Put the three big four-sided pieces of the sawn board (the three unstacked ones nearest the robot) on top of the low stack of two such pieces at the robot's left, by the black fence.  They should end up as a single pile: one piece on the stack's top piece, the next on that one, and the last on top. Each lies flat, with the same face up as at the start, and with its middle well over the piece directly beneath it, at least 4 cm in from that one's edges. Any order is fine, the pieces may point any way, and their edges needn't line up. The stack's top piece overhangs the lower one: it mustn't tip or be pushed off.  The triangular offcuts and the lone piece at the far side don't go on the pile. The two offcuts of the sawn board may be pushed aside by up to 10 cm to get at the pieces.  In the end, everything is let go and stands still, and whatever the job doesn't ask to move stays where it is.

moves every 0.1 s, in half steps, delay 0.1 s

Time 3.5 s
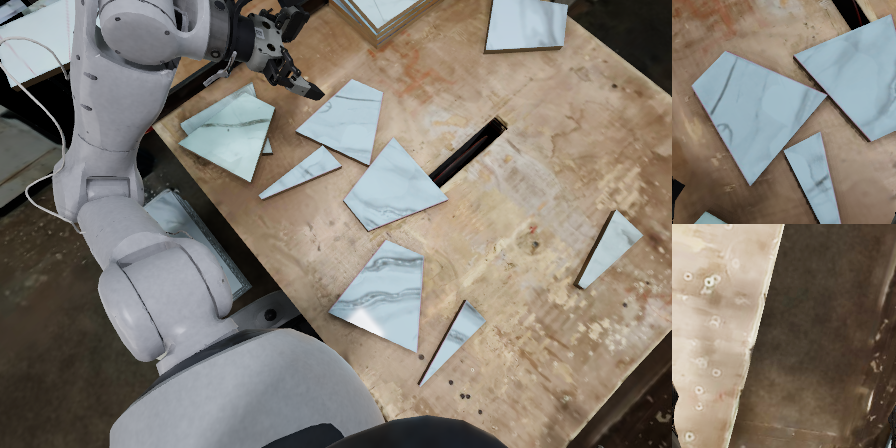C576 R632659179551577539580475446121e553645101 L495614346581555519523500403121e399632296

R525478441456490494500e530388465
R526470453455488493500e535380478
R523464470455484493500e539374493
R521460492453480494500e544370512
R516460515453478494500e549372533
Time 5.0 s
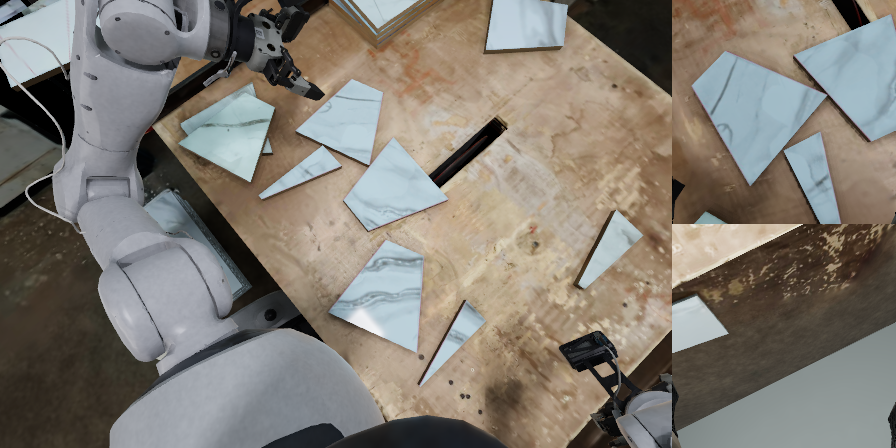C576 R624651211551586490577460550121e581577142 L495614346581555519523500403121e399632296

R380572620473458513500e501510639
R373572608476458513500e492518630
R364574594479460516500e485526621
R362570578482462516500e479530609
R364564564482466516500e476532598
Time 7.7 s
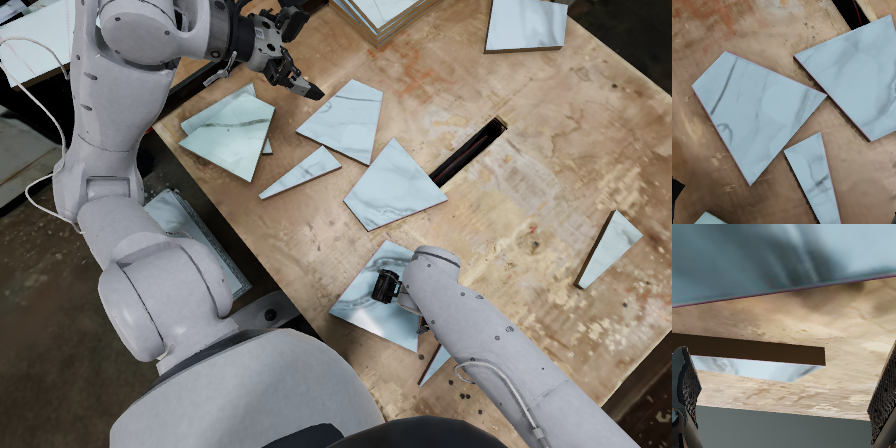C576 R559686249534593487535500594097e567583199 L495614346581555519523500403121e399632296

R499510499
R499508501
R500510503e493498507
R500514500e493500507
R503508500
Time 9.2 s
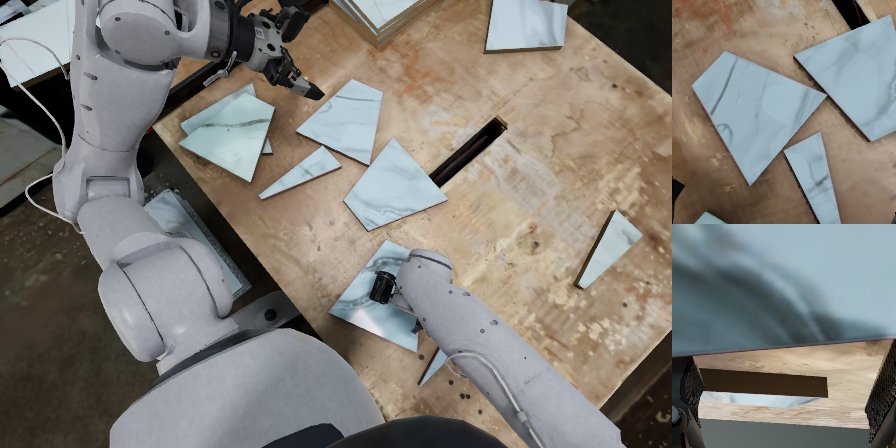C576 R559693249534593487535500594096e566586202 L495614346581555519523500403121e399632296

R501510501
R501512501
R500500500
R500500500
hold
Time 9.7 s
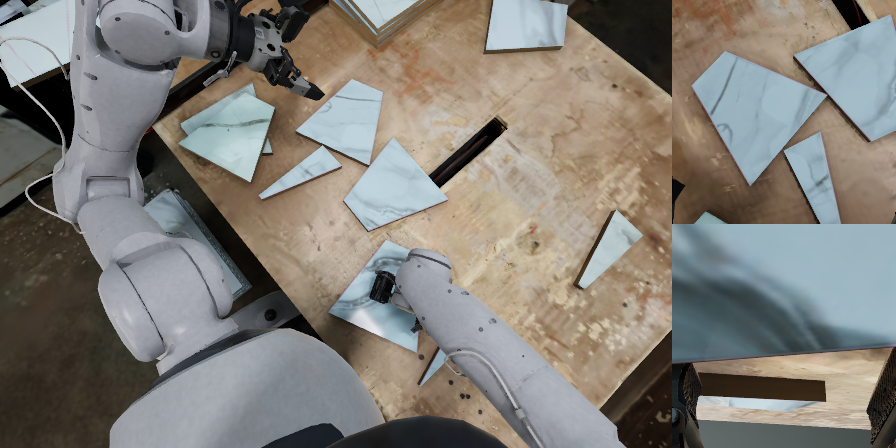C576 R559693249534593487535500594097e566586202 L495614346581555519523500403121e399632296

hold
R489498503
R476494505
R451494508502498504500
R432496513503496508500
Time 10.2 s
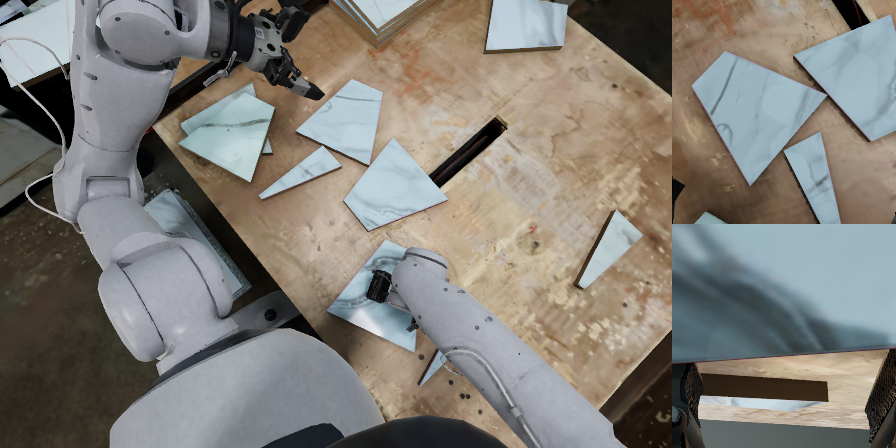C576 R556693249534593487535500594096e565586203 L495614346581555519523500403121e399632296

R423498515505496513500
R423500515505496513500
R422502512505496513500
R420502512503496511500e492522514
R418502511503496511500e493526516
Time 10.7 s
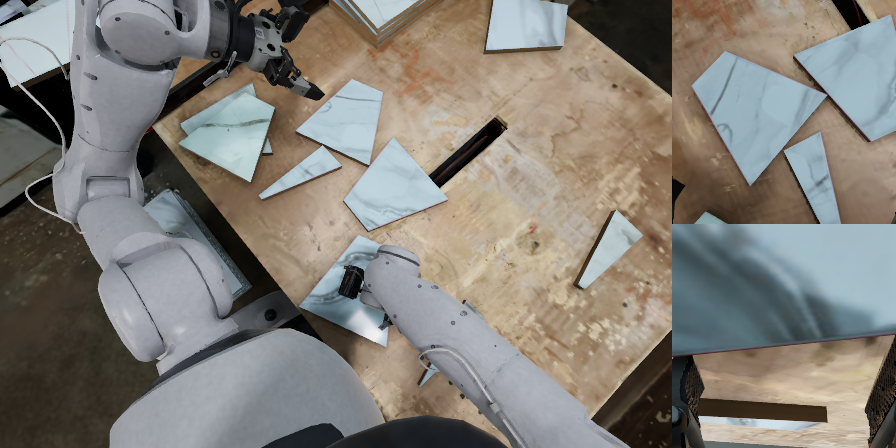C576 R538692253526596491533500594096e561587206 L495614346581555519523500403121e399632296

R420504512503496514500
R421502510503496514500
R421502510505498513500
R430502510503498511500
R432502510503496511500
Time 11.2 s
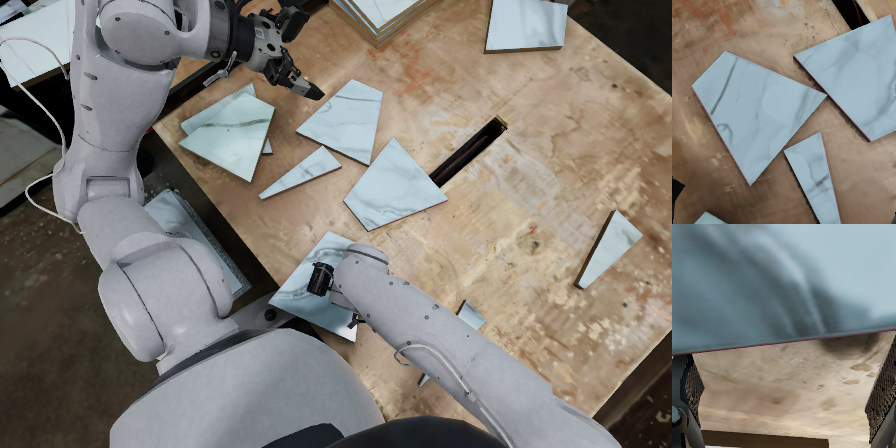C576 R520693255516599495531500595096e558591210 L495614346581555519523500403121e399632296

R434502512503496511500
R465492505502498507500
R500482500
R527438498
R534398499
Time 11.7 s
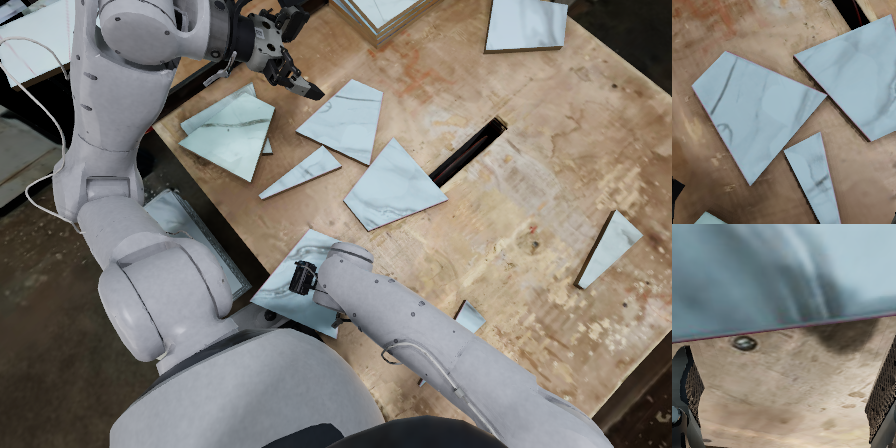C576 R512690256510599496530501596096e557591211 L495614346581555519523500403121e399632296

R523426505
R511472505e500472489
Re494486497
hold
hold
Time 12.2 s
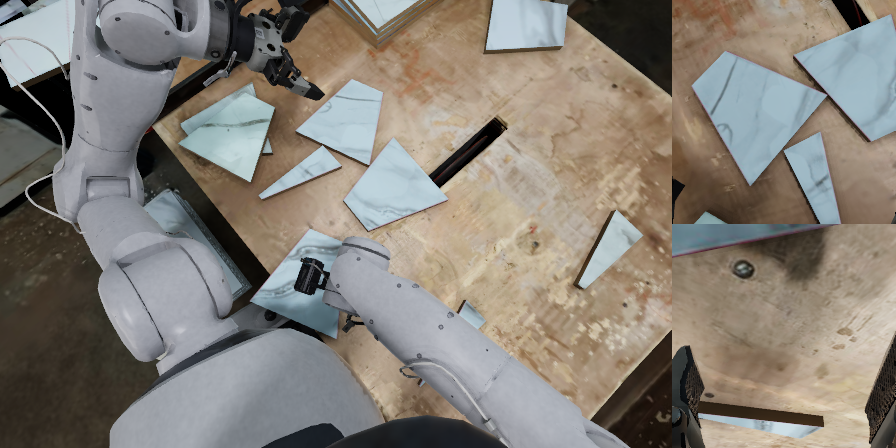C576 R516679256510599497530500595096e559584206 L495614346581555519523500403121e399632296

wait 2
R504502501e499496499
R518506504503498497500e500488494
R543508507507496493500e500478489
R565508507510494490500e501466482
R588508503510494487500e501454473
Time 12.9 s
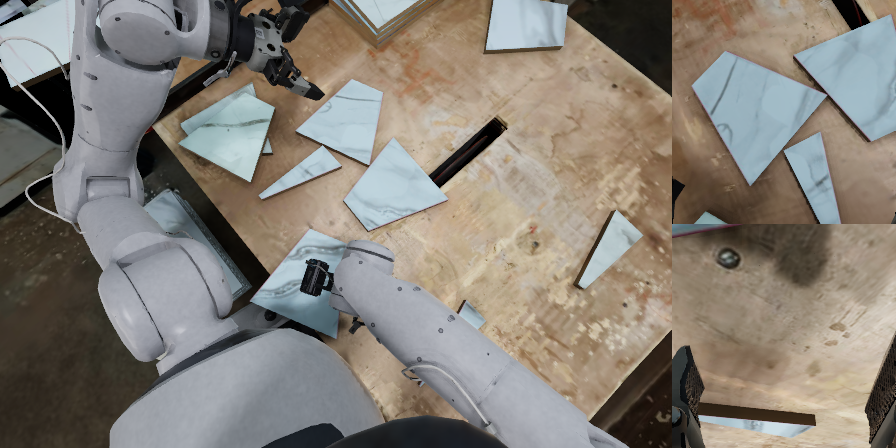C576 R520680257513599500527496596096e558580205 L495614346581555519523500403121e399632296

R606504499510492484500e496446466
R621498491510490484500e493438461
R632488477505492486500e490432452
R640478460502494486500e486430445
R641468444500494486500e480430440
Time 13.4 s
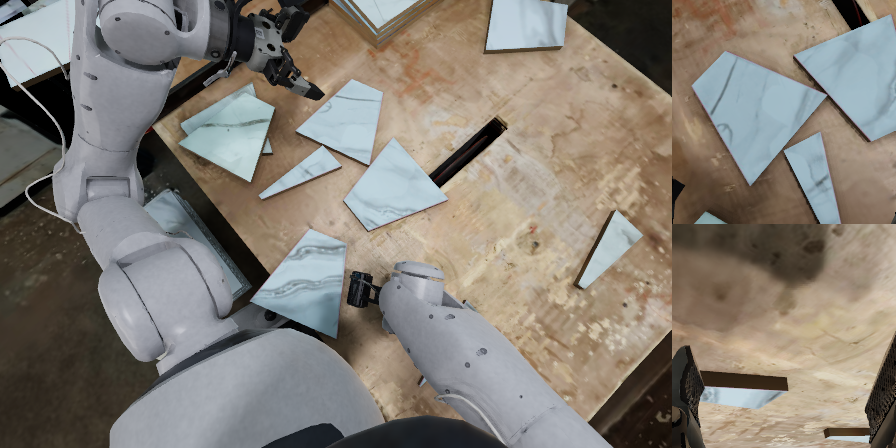C576 R546681255522597509517487598096e557567196 L495614346581555519523500403121e399632296

R635460425496496490500e476430436
R624454411494502494500e471434431
R611448398493506499500e467438427
R593444387492508503500e463444426
R573444382493510504500e460450426
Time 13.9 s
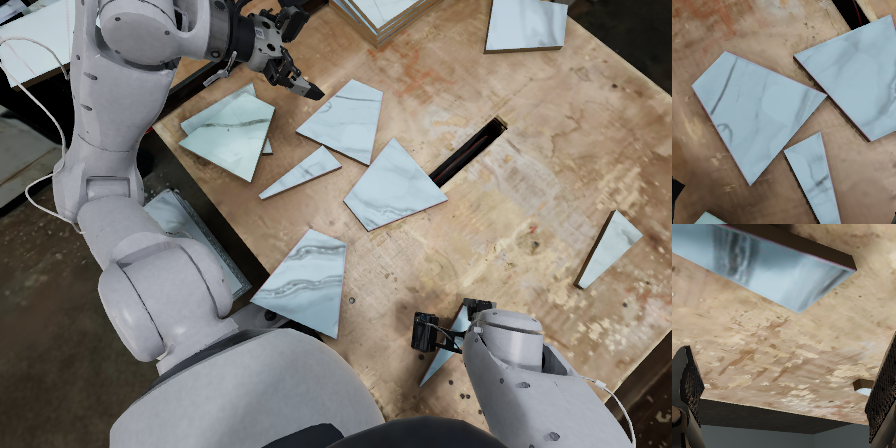C576 R575672234525597504514492599096e550551181 L495614346581555519523500403121e399632296

R552446384495514509500e461458427
R533452390496516510500e463466432
R519458405497514511500e465472439
R505466416499512513500e468478447
R500472434502512510500e473484455
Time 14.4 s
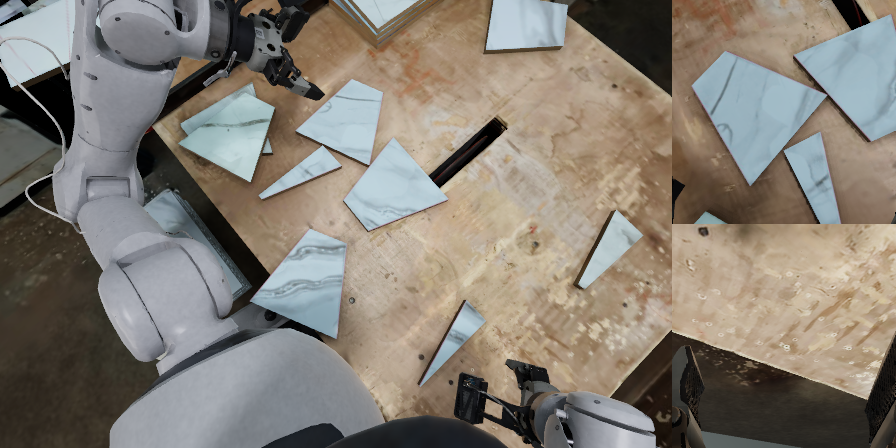C576 R583661207515599497524499597096e541542165 L495614346581555519523500403121e399632296

R496480452502510507500e481490465
R498488473500506506500e490494479
R498494490e497498492
hold
hold
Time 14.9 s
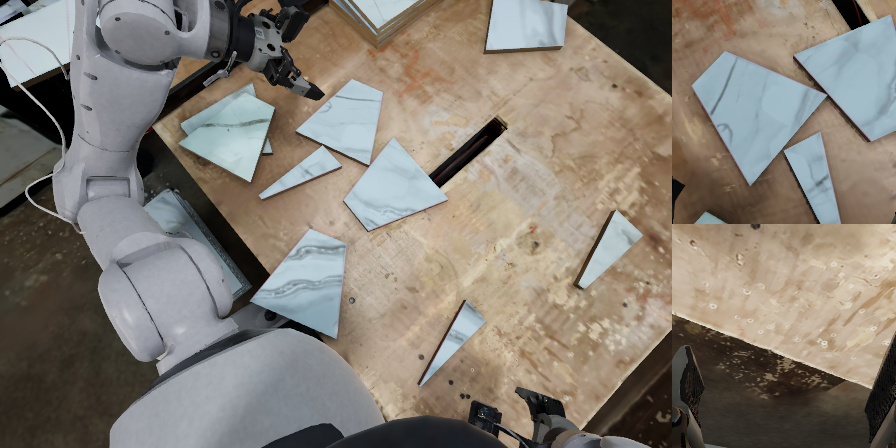C576 R583657198510599496530501595096e538540159 L495614346581555519523500403121e399632296

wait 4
L500500503e500500500
L502502507501498499500e499502499
L502502516501494496500e497502494
L502504521503490494500e494504492
L499508530504486493500e493506487
L499508535505484491500e491506486
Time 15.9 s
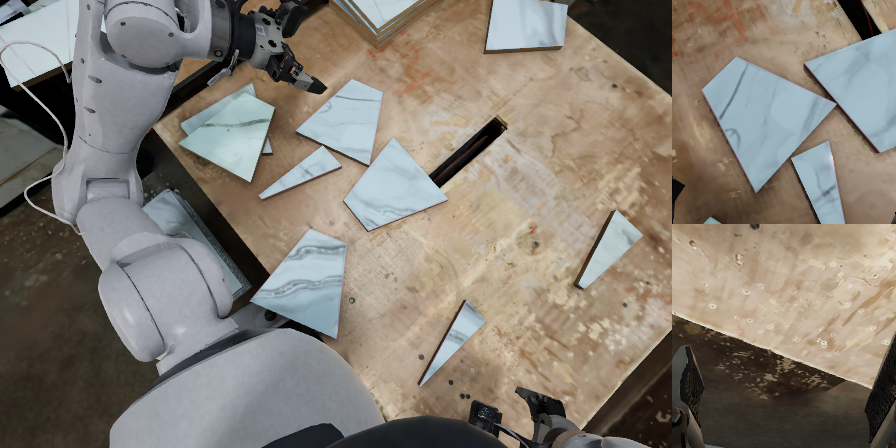C576 R583657198510599496530501595096e538540159 L495614350582552525528501404121e399632295

L497510541505482491500e490506485
L494510547508482491500e488506480
L489510553512480490500e485506478
L483510556514478488500e484506474
L477508556518476490500e484506471
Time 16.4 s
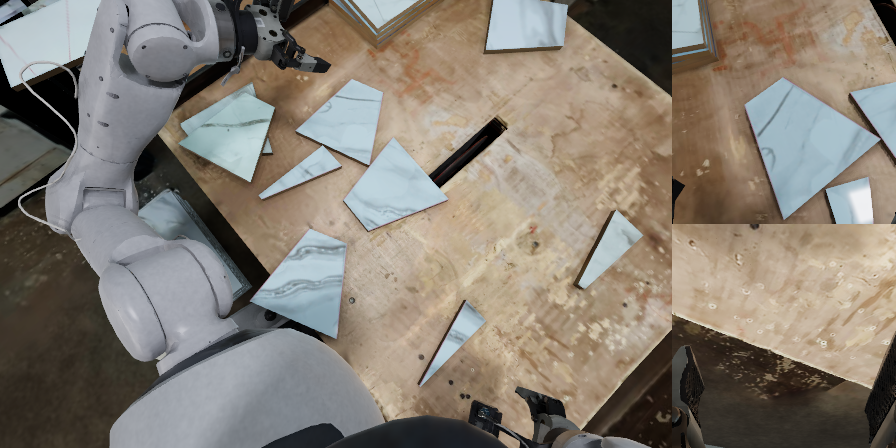C576 R583657198510599496530501595095e538540159 L493615363581541543545506411121e396634290

L473506554521476490500e482506469
L470502552525478491500e481504468
L462500549528478494500e481500465
L459496541532480495500e479498464
L458492532535482498500e479498461
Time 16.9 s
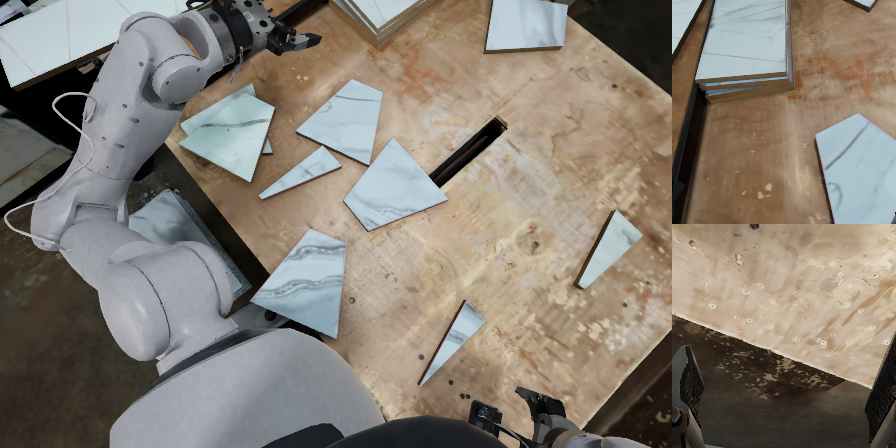C576 R583657198510599496530501595095e538540159 L485613377572520566563521425121e391634283

L458490521537484499500e479496458
L459484508541488500500e478492457
L464482494545492505500e478490454
L470482480545496507500e479486455
L479484464546502510500e480484454
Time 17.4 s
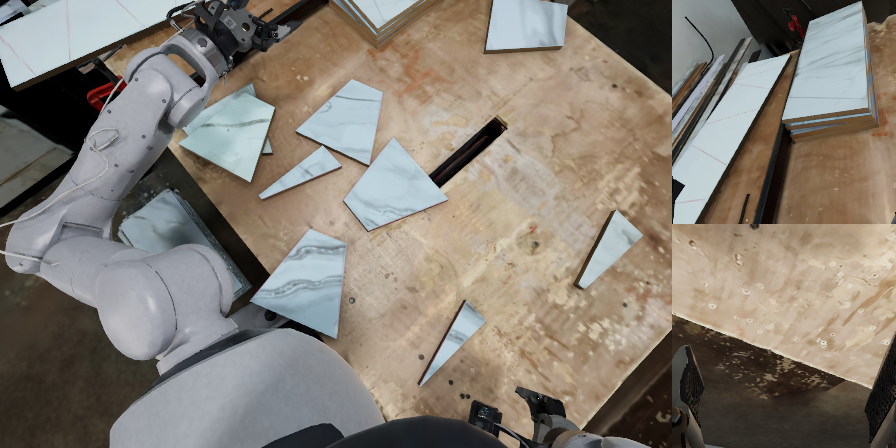C576 R583657198510599496530501595095e538540159 L476607380564491576570546446121e386633272

L486488451547506514500e480482454
L496492435547510517500e480478454
L505500422547516520500e483476454
L512510409544520523500e485474455
L515524401540524524500e486472454
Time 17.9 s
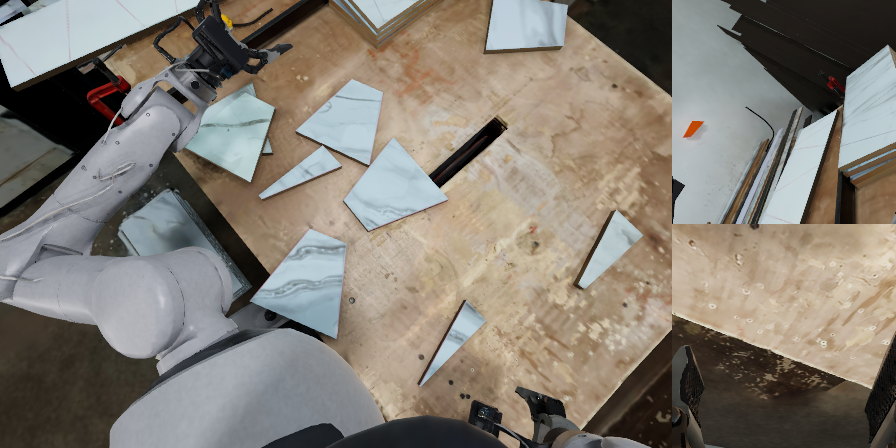C576 R583657198510599496530501595095e538540159 L475603364574469560558575467121e382628261

L519534391539528526500e488470455
L520546386536530529500e489468459
L517556381532534530500e492466459
L511564378528536532500e493466461
L503572378525536532500e495466462
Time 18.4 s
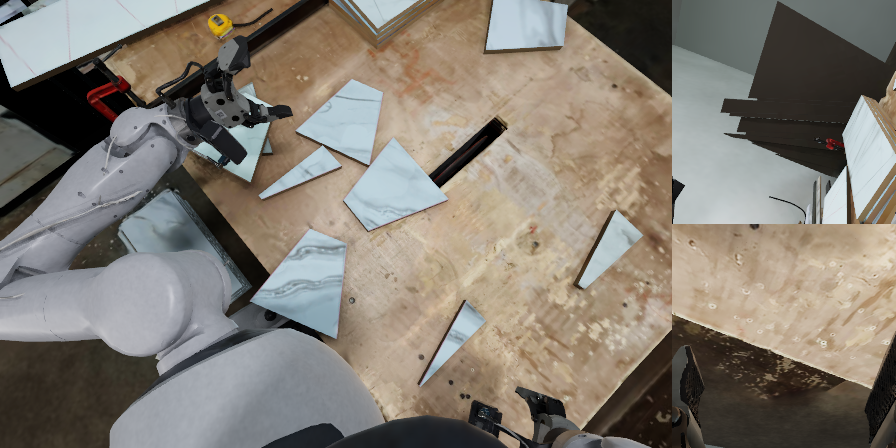C576 R583657198510599496530501595095e538540159 L479613334593475525530594484121e379621251

L496576380521538531500e495466465
L487578383516538529500e498468468
L479576389513536529500e499468469
L472574396511534529500e501468470
L468568403506532528500e502470474
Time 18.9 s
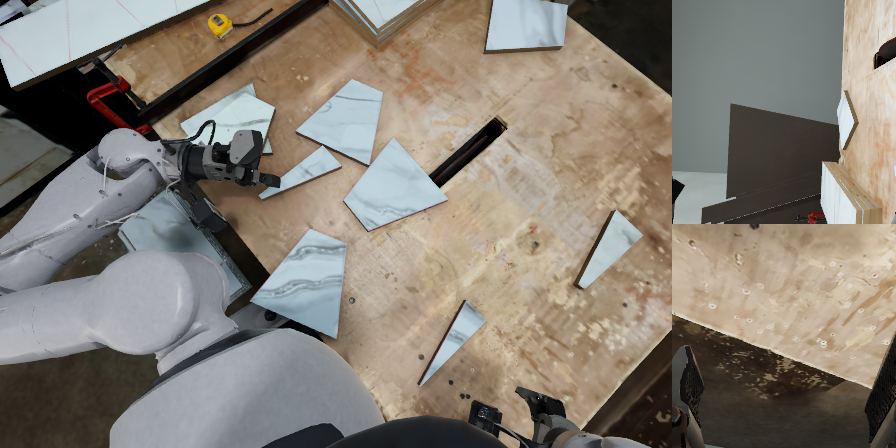C576 R583657198510599496530501595095e538540159 L477632304599500489500600497121e378613242

L462562412505530527500e502474477
L461554422503528523500e502476480
L463546432503524520500e501480484
L466536443500520517500e502482486
L471528455499516513500e501486490
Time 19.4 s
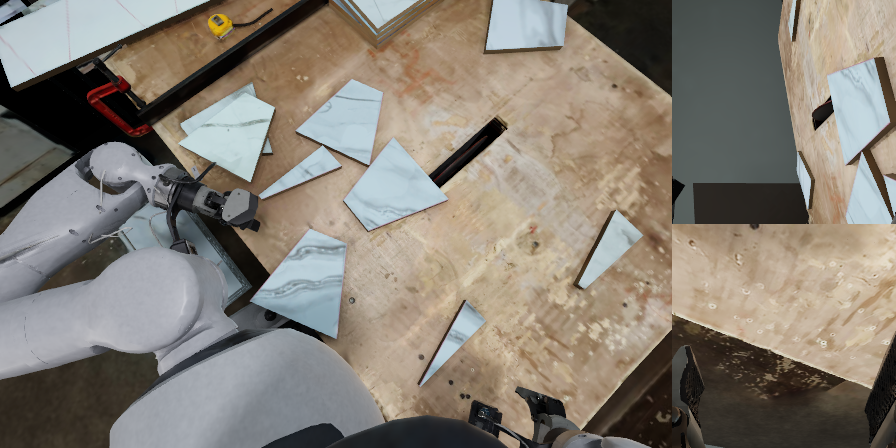C576 R583657198510599496530501595095e538540159 L468646284591521465479598504121e379607237

L479520469500512508500e501490493
L487512482500506506500e501494496
L494504492e500496497
L498500496
hold
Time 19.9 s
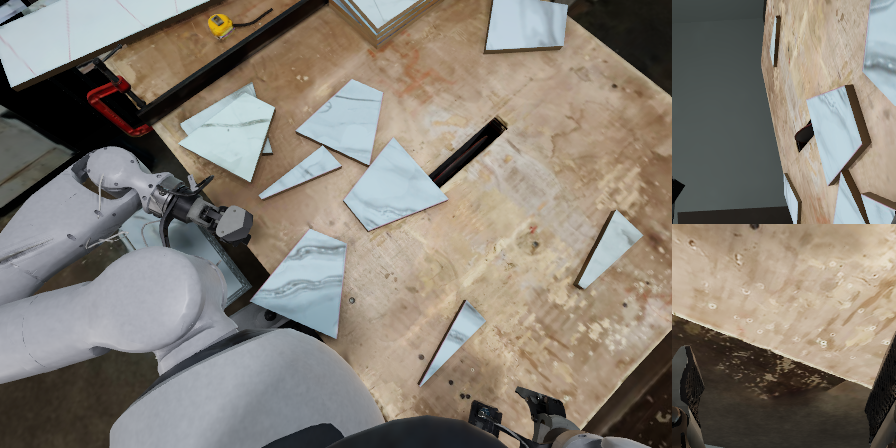C576 R583657198510599496530501595095e538540159 L464649278587526459474596505121e379605236

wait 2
L494510503e500502497
L479536505503492500500e502506486
L460570504506482500500e509510467
L447598491504474498500e514514453
L441616469504474498500e517518447
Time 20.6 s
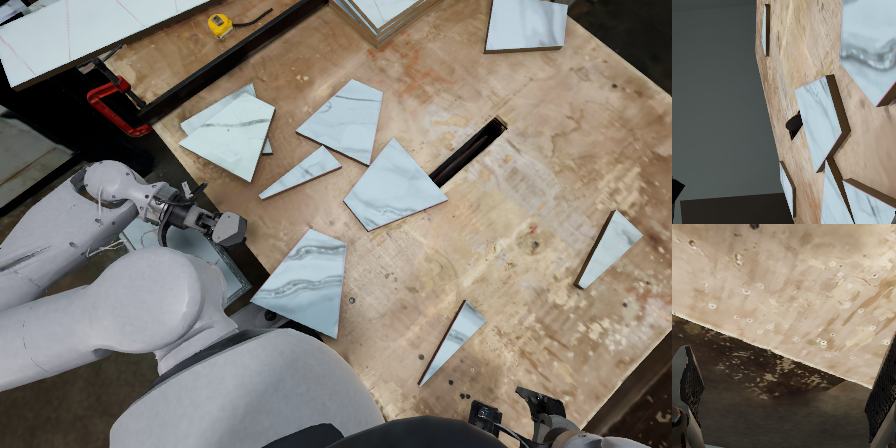C576 R583657198510599496530501595095e538540159 L458659278590528466473596508121e380606232

L442622442501476499500e521518446
L451614418499480499500e524518446
L468598406496484499500e524518451
L484574413496490496500e520514461
L494542442496494496500e512510478
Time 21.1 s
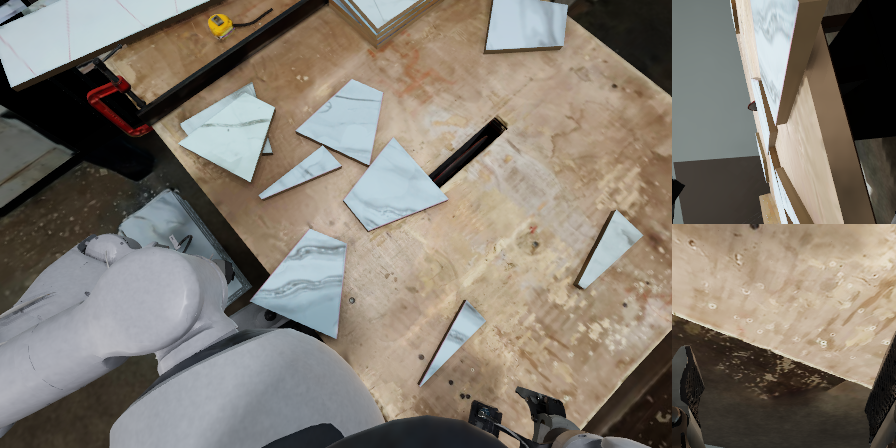C576 R583657198510599496530501595095e538540159 L447685261594527481473596506121e385610219

L499518475e505504491
L501504496
hold
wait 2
L514502500499506499486
L530502498498514496486
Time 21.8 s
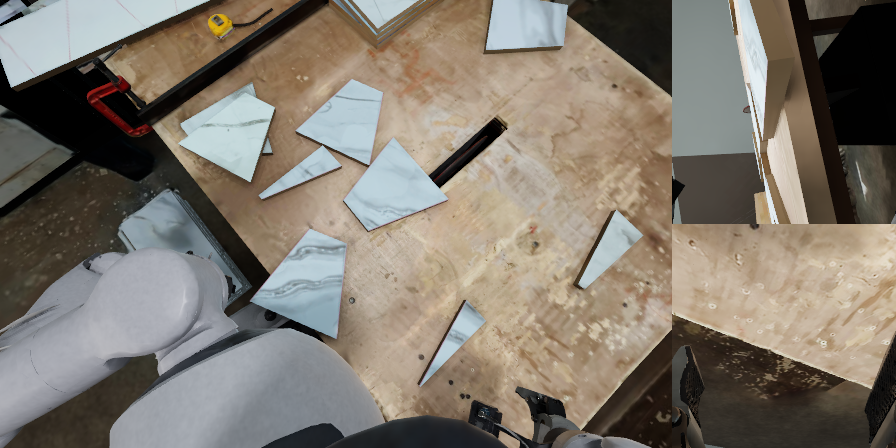C576 R583657198510599496530501595095e538540159 L446689255595526482474597504119e386611218

L540500499498518493476
L540500499498518493484
L538502498498518493476
L540500496498518493484
L540500496500518494476
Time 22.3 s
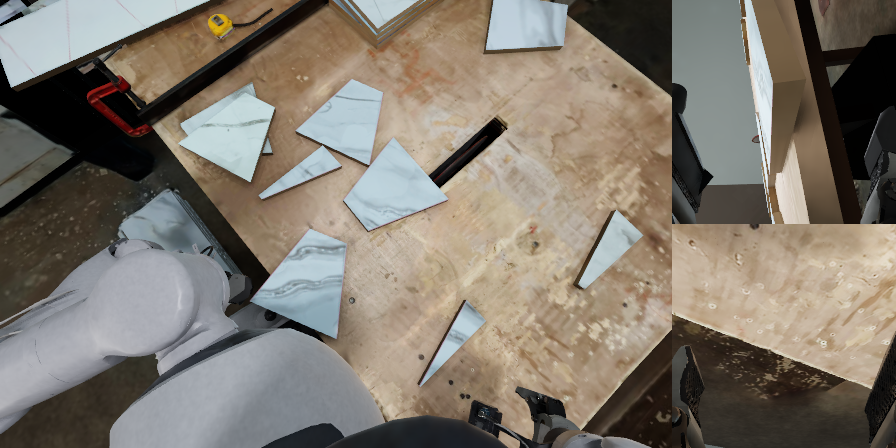C576 R583657198510599496530501595095e538540159 L455690255593521469480598506085e384617224

L538500498500518494484e484516551
L538500498498518493476e483514561
L538500495497518494484
L527500498498512496471
L517496500500506497479
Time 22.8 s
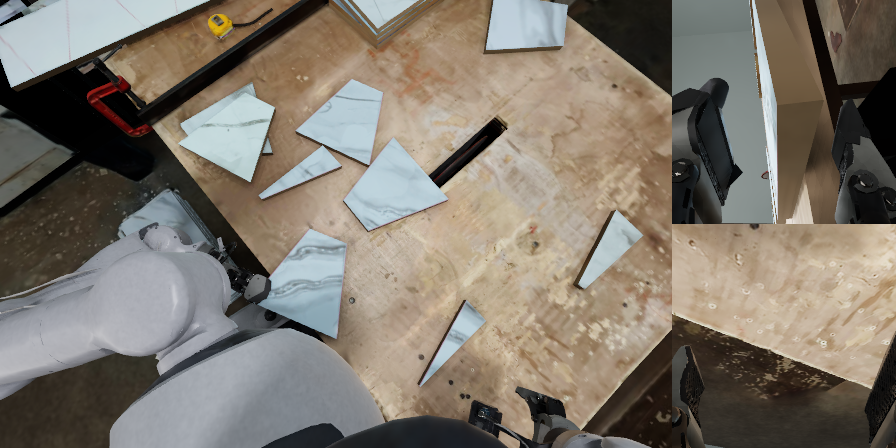C576 R583657198510599496530501595095e538540159 L464690255588517456485599507049e381622234

L506496500500504500465e492490526
L501496499500502500476e489484526
L498492496500502500475
L500486497499502499481
L501472499500500500482
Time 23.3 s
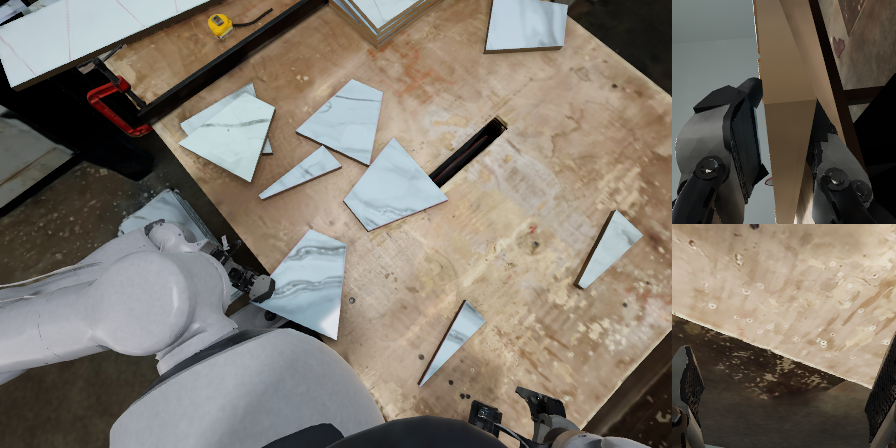C576 R583657198510599496530501595095e538540159 L465689255587516454485599507019e380620238

L500460500500500500482
L502444504
L503432511
L505430532500502494490
L507432554497502492490e495488526
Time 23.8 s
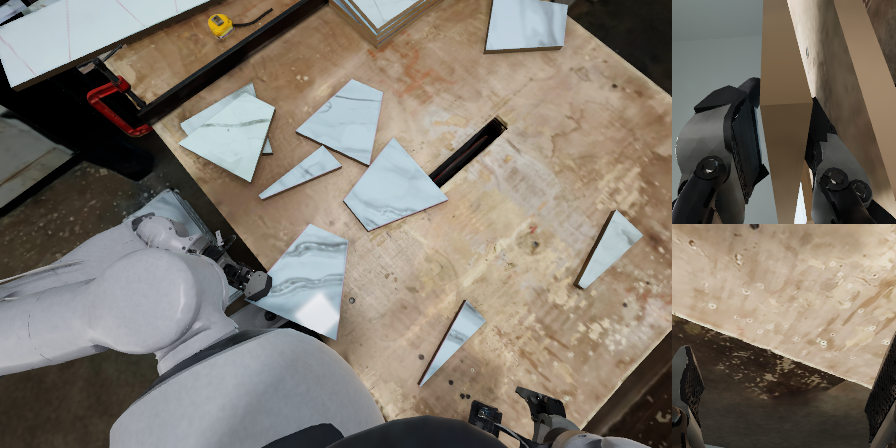C576 R583657198510599496530501595095e538540159 L465677257588515454486599506018e379612238

L509436566497502492490e495502531
L510438570498500490490
L507462542500502494490
L503488514
hold
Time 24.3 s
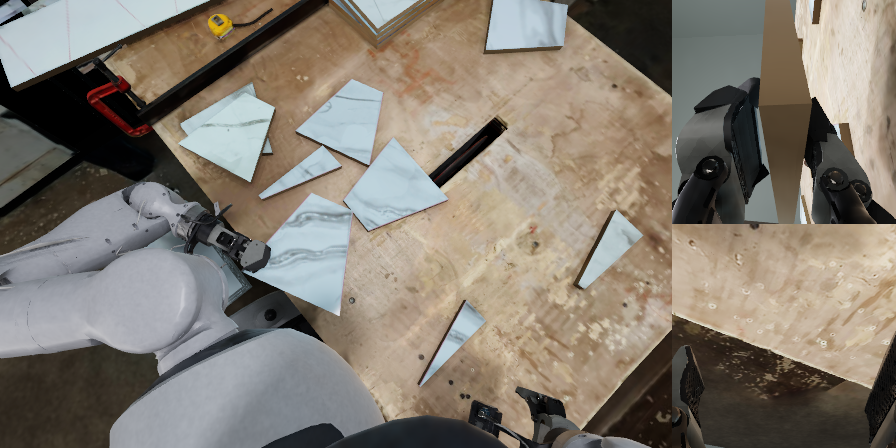C576 R583657198510599496530501595095e538540159 L467665269588509453491600503018e378611245

hold
hold
L498504534503486500490e503510489
L482520618507452501490e509534464
L439536715509408503490e520562436
L375540765507380498490e533582421
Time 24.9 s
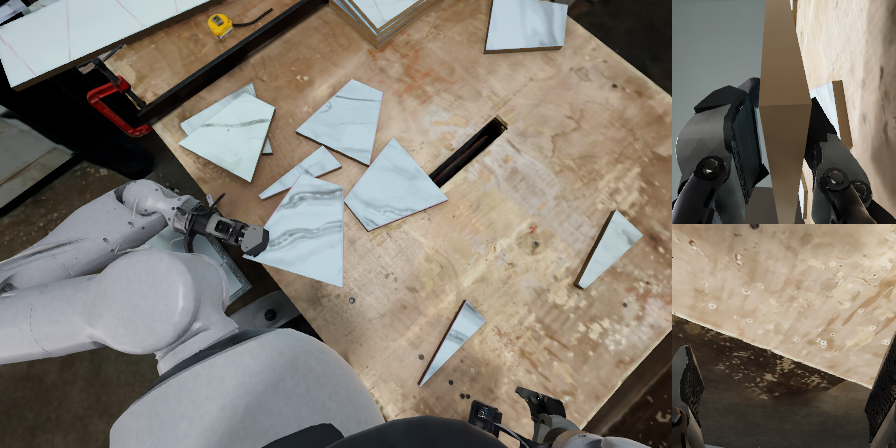C576 R583657198510599496530501595095e538540159 L464667285596512474489599504018e379615241

L318538744503374494490e545588421
L302538679498388490490e548580432
L352530597497426492490e537554455
L436512536500470494490e517524483
L487498507501494499490
